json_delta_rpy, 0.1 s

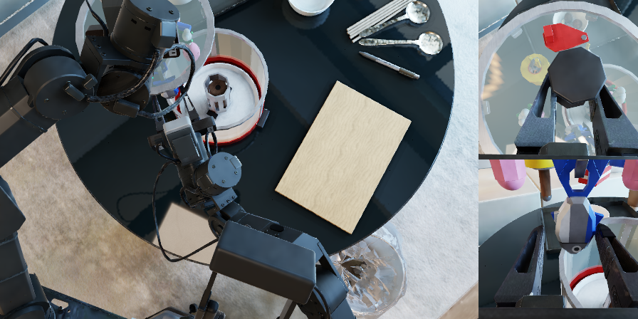R 418 213 222, 78 63 0, 63 -78 0, 43. L 472 254 382, 71 34 -62, 42 -91 -1, 26. Camera 239 19 960, 15 6 -99, 34 -94 0

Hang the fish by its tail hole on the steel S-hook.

{"right": {"grip": 0.44}, "left": {"grip": 0.00}}
